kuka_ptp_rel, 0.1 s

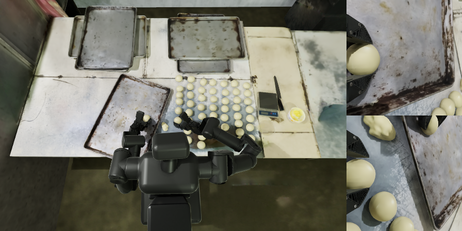R joints -19 -55 47 -132 -58 48 -16, 367 -59 12, 44 53 -73, 77 -64 0, 54. L joints 17 6 -9 -144 -29 77 -37, 378 178 13, 64 -24 -73, -35 -94 1, 55. Camera -33 -8 1274, 33 -1 -95, 0 -100 1

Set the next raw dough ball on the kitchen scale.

R: PTP_REL {A1 -0.25, A2 -0.32, A3 -0.60, A4 -0.63, A5 -1.00, A6 0.64, A7 -0.31}
R: GRIP(51.8)
L: PTP_REL {A1 -0.79, A2 0.54, A3 -0.44, A4 -0.76, A5 -0.22, A6 1.69, A7 -0.36}
L: GRIP(52.7)
